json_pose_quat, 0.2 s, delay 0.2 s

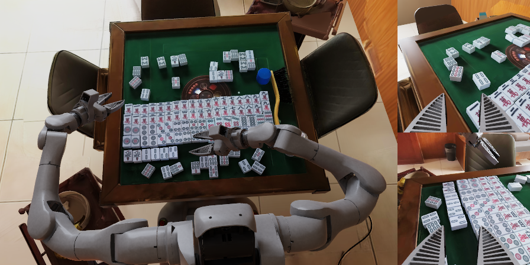R 382 49 133, 20 74 -64, 97 -25 1, 58. L 628 379 106, 65 -44 -62, -57 -83 -1, 59. Camera -36 54 1284, 38 -2 -93, -7 -100 -1
{"right": {"position": [0.382, 0.049, 0.133], "rotation": [0.254, -0.717, -0.555, -0.337], "gripper": 0.058}, "left": {"position": [0.628, 0.379, 0.106], "rotation": [0.127, 0.859, -0.267, 0.417], "gripper": 0.059}}

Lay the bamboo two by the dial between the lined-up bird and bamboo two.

{"right": {"position": [0.381, 0.049, 0.135], "rotation": [0.256, -0.716, -0.555, -0.337], "gripper": 0.059}}
